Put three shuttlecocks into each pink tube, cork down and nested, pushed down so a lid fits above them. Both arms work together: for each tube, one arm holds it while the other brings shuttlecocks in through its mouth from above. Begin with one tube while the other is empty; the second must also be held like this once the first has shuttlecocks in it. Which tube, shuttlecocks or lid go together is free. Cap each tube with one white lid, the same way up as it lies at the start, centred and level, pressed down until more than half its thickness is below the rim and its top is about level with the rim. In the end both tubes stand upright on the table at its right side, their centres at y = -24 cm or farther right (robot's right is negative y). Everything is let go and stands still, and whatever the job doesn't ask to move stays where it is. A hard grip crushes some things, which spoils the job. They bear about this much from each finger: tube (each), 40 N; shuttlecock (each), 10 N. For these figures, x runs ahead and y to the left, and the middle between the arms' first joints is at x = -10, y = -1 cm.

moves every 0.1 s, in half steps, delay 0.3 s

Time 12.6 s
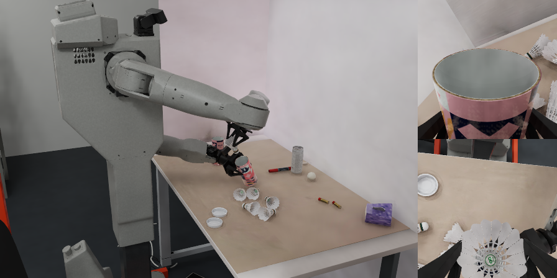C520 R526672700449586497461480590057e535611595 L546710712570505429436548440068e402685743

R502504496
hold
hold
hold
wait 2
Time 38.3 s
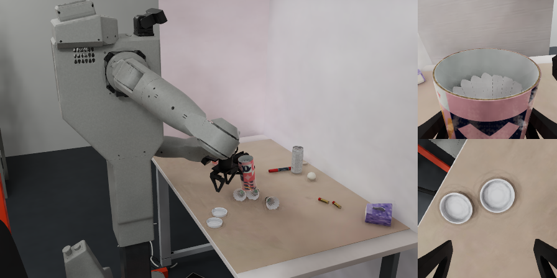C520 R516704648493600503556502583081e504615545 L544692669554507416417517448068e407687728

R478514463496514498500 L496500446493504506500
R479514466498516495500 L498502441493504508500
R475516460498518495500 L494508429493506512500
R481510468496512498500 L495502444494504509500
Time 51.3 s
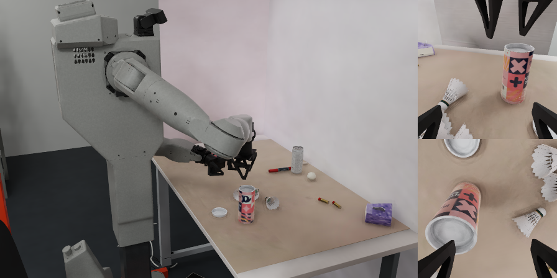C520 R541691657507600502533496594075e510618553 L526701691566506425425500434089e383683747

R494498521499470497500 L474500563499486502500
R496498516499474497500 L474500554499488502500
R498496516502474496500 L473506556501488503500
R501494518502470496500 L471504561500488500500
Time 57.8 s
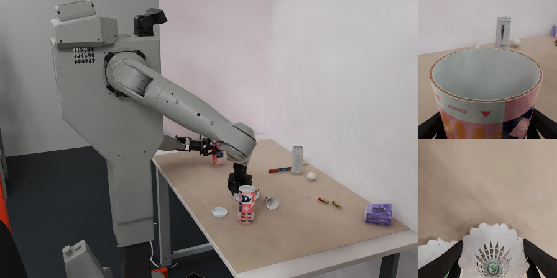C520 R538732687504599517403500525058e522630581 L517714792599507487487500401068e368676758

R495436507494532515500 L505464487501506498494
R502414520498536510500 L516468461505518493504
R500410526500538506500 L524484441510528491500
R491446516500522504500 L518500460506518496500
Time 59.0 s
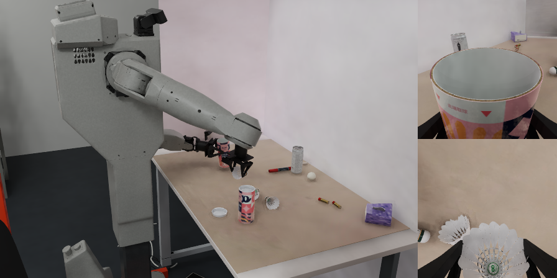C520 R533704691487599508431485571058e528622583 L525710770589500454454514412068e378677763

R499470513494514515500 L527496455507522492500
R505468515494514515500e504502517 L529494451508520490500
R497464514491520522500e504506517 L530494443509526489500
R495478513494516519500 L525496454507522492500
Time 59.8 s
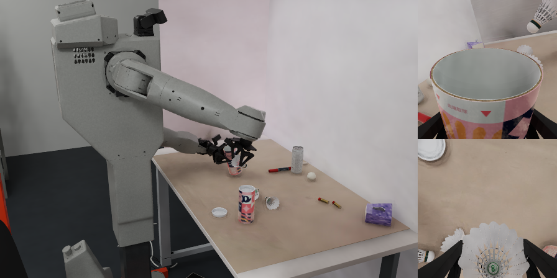C520 R532693694463593502454479586058e531618589 L534710749568498427430528434068e397678763

R481474531492524519500 L529496440508528490500e569502479
R481488525492518514500 L529496451506520491500
R483480532493518512500 L532490448506522491500
R482476534491522516500 L528496447508526490500
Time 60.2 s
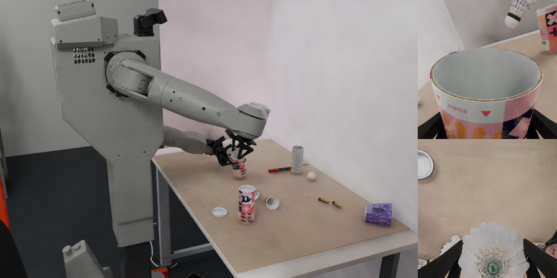C520 R531686699453588504470480593058e532618593 L538711738554501416421536450068e407678762

R487476531493520512500 L529496456507520492500
R491482527494516509500 L527490461505516493500
R491482522496514509500 L519494464505516493500
R494484521497512507500 L516498472504514495500e540498477
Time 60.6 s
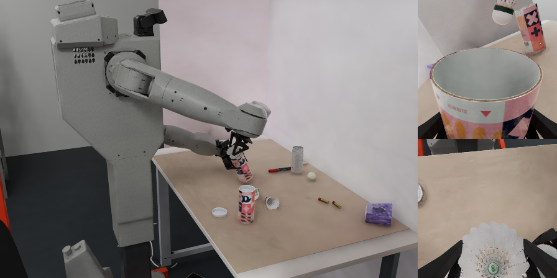C520 R527683705446584506485483597058e533618597 L543710728541502409417542464068e419677759

R495486517498510506500 L514498477503510497500e531500476
R494488515498508506500 L514496477502508496500
R495490511498506504500 L508500481502506496500
R498492510497506503500 L508498486502506496500
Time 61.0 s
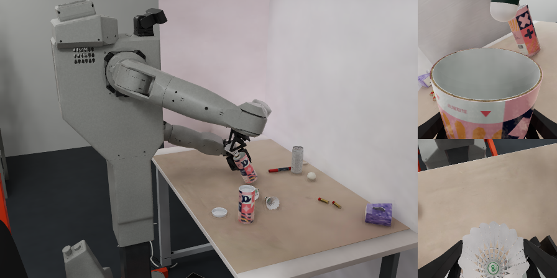C520 R525680708442581509494485599058e534618599 L546710722532504405415546474068e426676756

R498492510498506504500 L507498488503506499500
R497490512498506504500 L508498486503506499500
R495490511498506504500e504492506 L508498486501506498500
R497494507 L505498489
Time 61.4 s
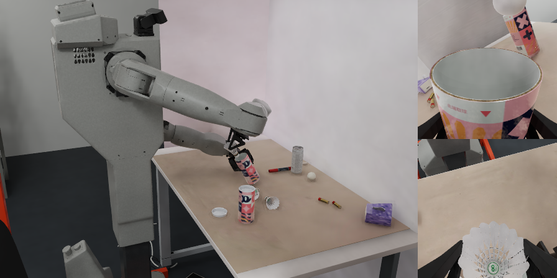C520 R524679710440579509498487599058e534618600 L547710719528505404415547478068e430676754

R502494505 L504498495
hold
hold
hold
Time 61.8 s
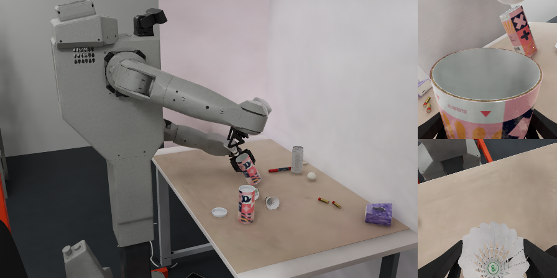C520 R524677711439579510501488599058e534617601 L548710717525505403414548480068e432675754

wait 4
R511508515
R524518531
R531538534
R531552530
R524550516
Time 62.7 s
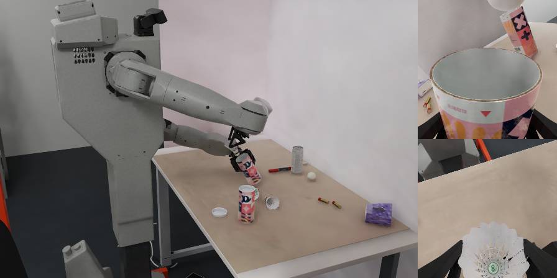C520 R526678713439579511502488599058e535618602 L548710717525505403415548480068e432675754

R525556508
R527562507
R522548505
R510534502
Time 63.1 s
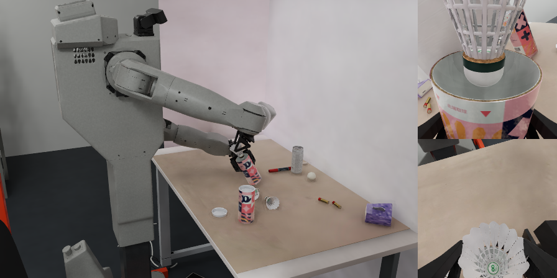C520 R533687718439578511502487599058e534621611 L548710717525505403415548480068e432675754

R510526502
R510518502501500498517
R504508500501500498517
R498500488502492494510
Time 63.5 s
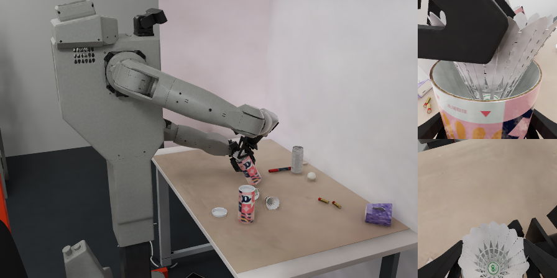C520 R536695719439578511502488599058e533624614 L548710717525505403415548480068e432675754

R501496477505484489500
R499492465508474481500
R504486454512468477500
R508482447512468475500e497492445
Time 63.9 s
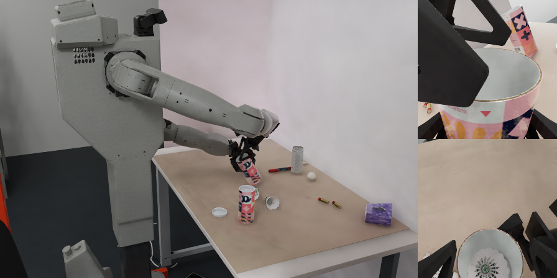C520 R537696719441580510499487599073e533624614 L548710717525505403415548480068e432675754

R508482447510468476500e496496442
R501488449511468479500
R497492449511468479500
R501494455512470477500
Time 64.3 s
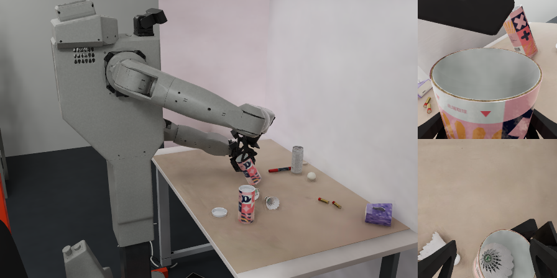C520 R538693711455589505473481594073e533622606 L548710717525505403415548480068e432675754

R507498457512470475500
R507506466515472474500
R508512471515474474500
R508518471515474474500
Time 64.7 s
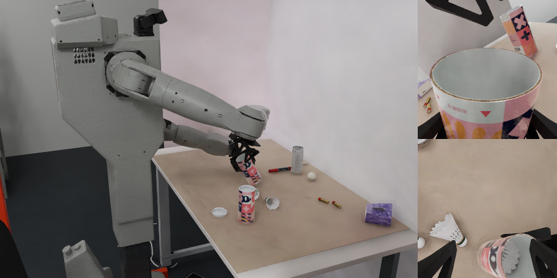C520 R539692703470595504449481584073e532622596 L548710717525505403415548480068e432675754

R506520470515474474500e482500449
R505518472514474476500e486490449
R512512470513474473500
R518508471513474473500
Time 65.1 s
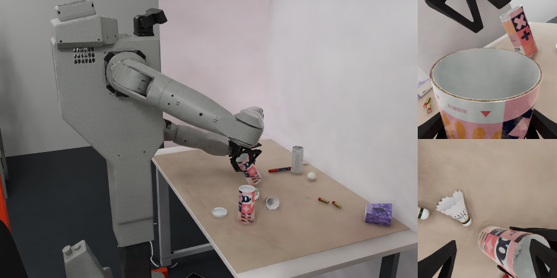C520 R542695700488598513431482571073e528624587 L548710717525505403415548480068e432675754

R514516467512472475500e485482451
R518536451498470484500e504458469
R532538444487472488500
R542510465489482489500
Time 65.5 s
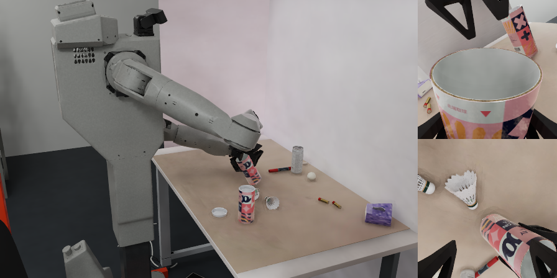C520 R545698695503597523416490554073e526621580 L548710717525505403415548480068e432675754

R544508488496492490500
R522528498498494495500
R509546495
R495546496497496501500
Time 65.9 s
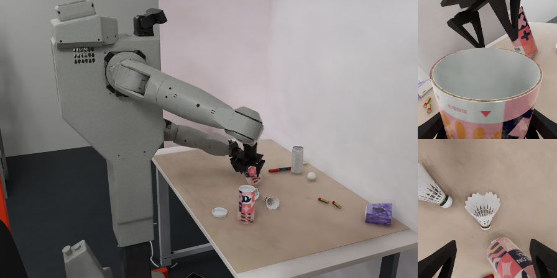C520 R550704687506598517409498542073e527616577 L548710717525505403415548480068e432675754

R500532500e493524506
R504518500e492520503
R501518498
R495520496
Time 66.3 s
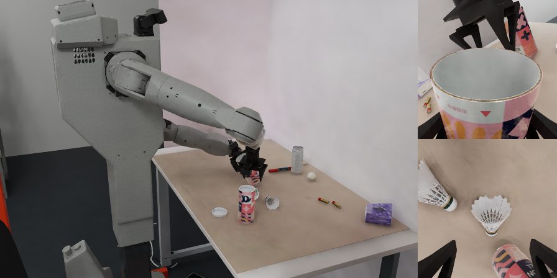C520 R551712687506598516408500540073e528617579 L548710717525505403415548480068e432675754

R500518500
R500518500
R499518502
R499514502
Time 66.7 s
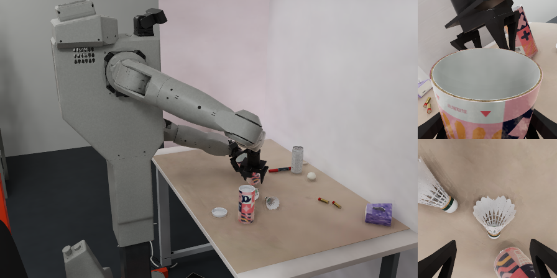C520 R552714687507598516408499540073e527619580 L548710717525505403415548480068e432675754

R498510499
R499506497
R501504498
hold
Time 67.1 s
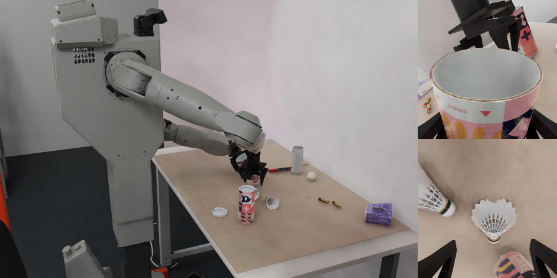C520 R552717687506598516408499540073e527621581 L548710717525505403415548480068e432675754

hold
hold
hold
hold
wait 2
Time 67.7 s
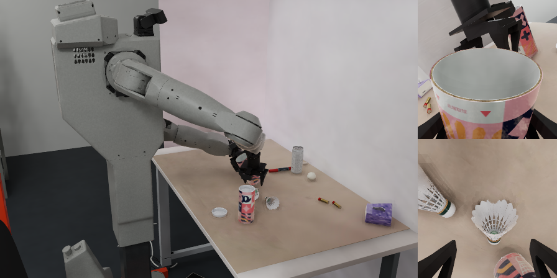C520 R552717687507598516408500540073e527621582 L548710717525505403415548480068e432675754

R497520501498496499500
R497540503
R497558507
R497564512e488544523
R501552509e486544518
R496544505
R496524500499498502483
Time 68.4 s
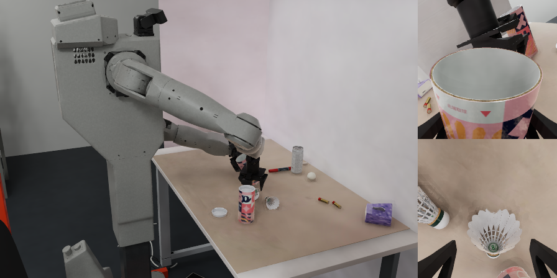C520 R553727688507599515407501538073e527625584 L548710717525505403415548480068e432675754

R504504502500500500483
R504496502501500498492
R504496500e493510495
R500482506498508504500e494512500
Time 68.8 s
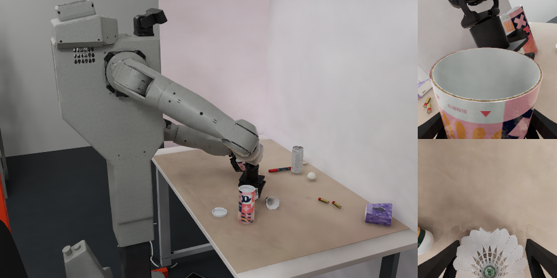C520 R551733689506599515407500537057e525630587 L548710717525505403415548480068e432675754

R492470510494518510500
R479454513495528513500
R474436522499534513500
R460428523504534512500e507480488
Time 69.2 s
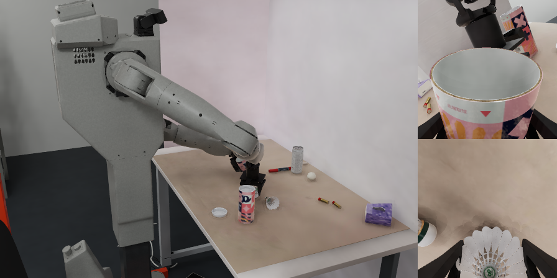C520 R552730689505599512410499544057e525631587 L548710717525505403415548480068e432675754

R464428514506536507500e506474479
R468422509499530513500
R471422501490524524500
R475422509486518529500
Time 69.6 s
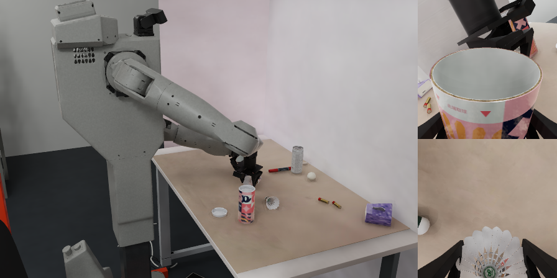C520 R544718695500599513425491565057e525629587 L548710717525505403415548480068e432675754

R479420515486514529500
R475422518486512529500
R475426518484512528500
R479432520484518528500
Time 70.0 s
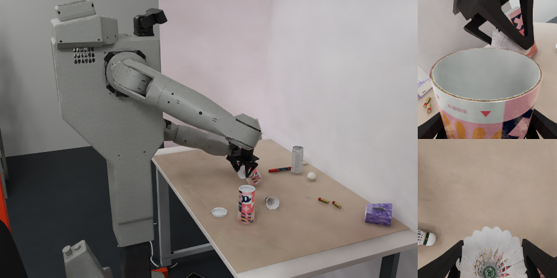C520 R538703694481598504440484578057e529622588 L548710717525505403415548480068e432675754

R483432526485522526500e513486531
R487440531486526523500e508500529
R479456537489530521500
R476470538488530519500
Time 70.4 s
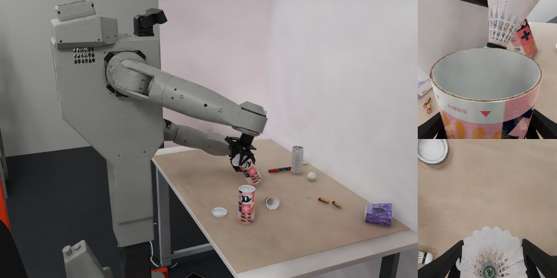C520 R532690696460592496453484587057e534616595 L548710717525505403415548480068e432675754

R483466543487532516500
R486464544490532515500
R487464542490530515500
R492474531494522510500
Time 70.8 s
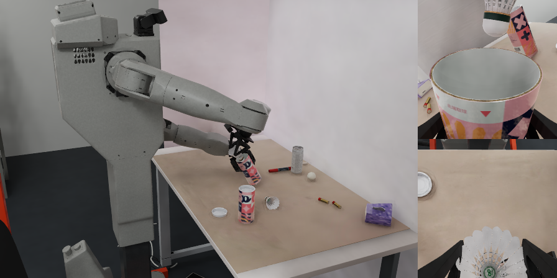C520 R527682704446584499477486596057e535615600 L548710717525505403415548480068e432675754

R498482521495514507500
R500488511498506504500
R502494505
R503494503
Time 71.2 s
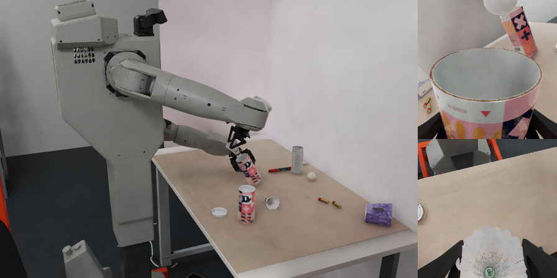C520 R525678710440580503493491599057e536615603 L548710717525505403415548480068e432675754

R504494502
R504496502
R503496503
R502496501
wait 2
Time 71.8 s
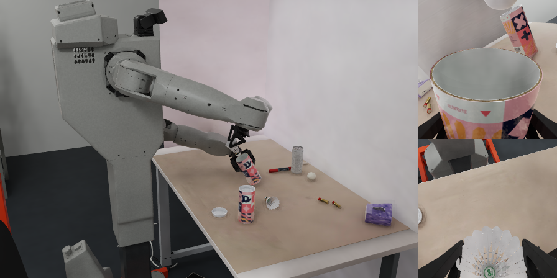C520 R525677710439579504495491600057e536615604 L548710717525505403415548480068e432675754

hold
R508510516
R517522533
R526544537
R527558530
R520554519
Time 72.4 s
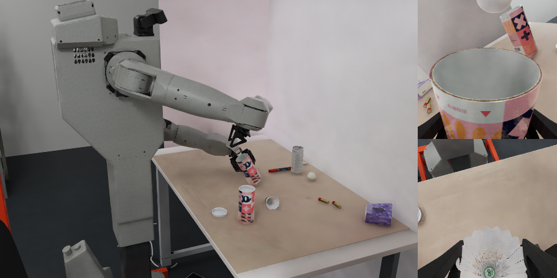C520 R527678712439579504496491600057e536615605 L548710717525505403415548480068e432675754

R522558509
R527564509
R521550506
R510538502
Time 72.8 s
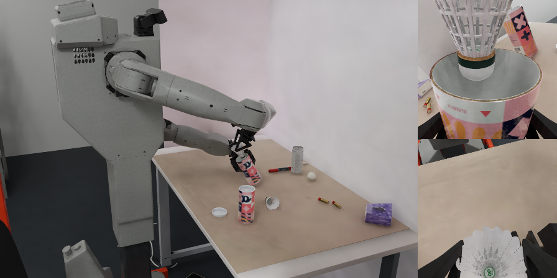C520 R533687718439579505495491599057e535620614 L548710717525505403415548480068e432675754

R507530503
R506520502500500500517
R500510500500500500517
R497502486506494496510
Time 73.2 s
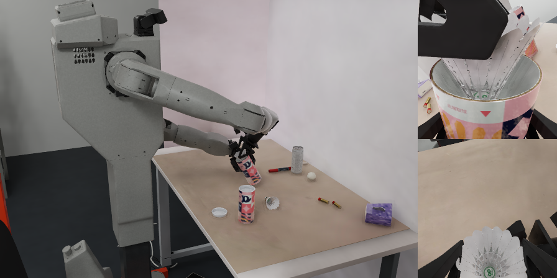C520 R537695719439579505496491599057e534623617 L548710717525505403415548480068e432675754

R499496471511486494500
R496488451517476490500
R506486431519474486500e494500420
R511484425521474485500e489500411
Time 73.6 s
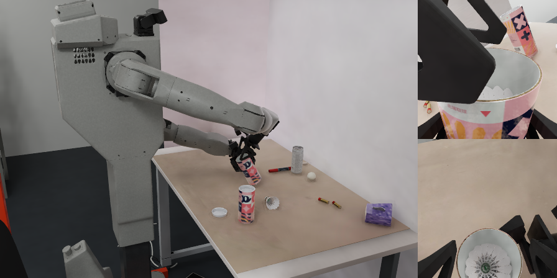C520 R536695719440580505490487599073e534623615 L548710717525505403415548480068e432675754

R508486428523474486500
R509502430521476480500
R517508436521478476500
R525514443519482473500
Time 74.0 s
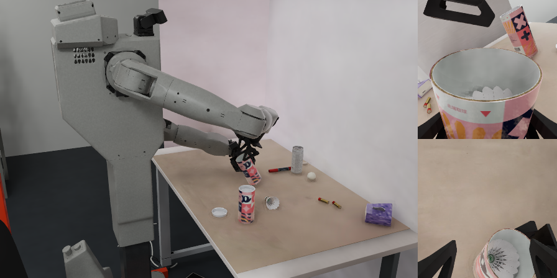C520 R539691707449586507469474592073e532622602 L548710717525505403415548480068e432675754

R531518446518484473500
R529524445518486473500
R532522444518486473500
R543508446519486469500
